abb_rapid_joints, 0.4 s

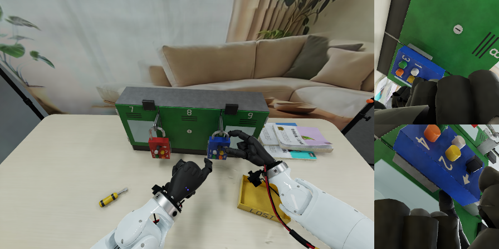R joints -65 -48 34 -66 6 -40 -26, 519 -146 159, 10 98 15, -99 10 3, 45, tips -15 -125 196, -12 -178 195, -20 -127 109, -5 -129 101, 11 -124 92. L joints 89 -71 -47 -97 133 11 6, 446 -18 127, 68 -19 -71, 59 -42 69, 94, tips -63 75 188, -55 183 194, -34 122 110, -15 126 105, -3 128 97. Camera 161 -12 613, 71 1 -70, 0 -100 -1
T_ROB_R: MoveAbsJ [-64.8,-48.1,33.8,-66.3,6.3,-40.1,-25.7], vmax, fine, tool0;
T_ROB_R: g_MoveTo 45.3;
T_ROB_R: Set_thumb [-15.3,-125.1,196.5];
T_ROB_R: Set_index [-12.0,-178.4,194.5];
T_ROB_R: Set_middle [-19.8,-126.9,109.2];
T_ROB_R: Set_ring [-4.9,-128.9,101.0];
T_ROB_R: Set_little [11.0,-124.3,92.3];
T_ROB_L: MoveAbsJ [88.9,-70.5,-47.3,-96.7,132.6,10.6,5.6], vmax, fine, tool0;
T_ROB_L: g_MoveTo 93.7;
T_ROB_L: Set_thumb [-62.9,75.1,187.9];
T_ROB_L: Set_index [-55.2,183.4,194.3];
T_ROB_L: Set_middle [-33.5,122.3,109.9];
T_ROB_L: Set_ring [-14.8,126.0,104.5];
T_ROB_L: Set_little [-2.8,128.1,97.1];

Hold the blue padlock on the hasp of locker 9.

T_ROB_R: MoveAbsJ [-64.3,-48.4,33.6,-66.0,6.5,-40.3,-25.1], vmax, fine, tool0;
T_ROB_R: g_MoveTo 32.0;
T_ROB_R: Set_thumb [-9.4,-131.4,193.3];
T_ROB_R: Set_index [-7.7,-172.4,192.0];
T_ROB_L: g_MoveTo 94.6;
T_ROB_L: Set_thumb [-62.7,75.2,188.0];
T_ROB_L: Set_index [-55.0,183.2,194.3];
